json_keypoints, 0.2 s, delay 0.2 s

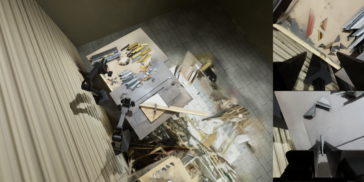R 257 79 88, 7 34 -94, 98 -17 1, 10. L 178 500 129, 1 2 -100, 75 -66 -1, 86. Camera 296 -107 1340, 10 22 -97, 91 -42 0
{"right": {"points": [248.6, 38.7, 200.9, 242.3, 81.6, 88.1, 271.7, 76.5, 88.4]}, "left": {"points": [176.8, 497.5, 249.4, 217.6, 465.2, 128.9, 137.8, 535.0, 129.9]}}

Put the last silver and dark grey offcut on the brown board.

{"right": {"points": [246.8, 9.5, 236.6, 244.9, 52.1, 123.7, 269.7, 46.3, 124.0]}, "left": {"points": [176.5, 497.2, 249.5, 217.4, 465.1, 129.1, 137.6, 534.8, 130.0]}}
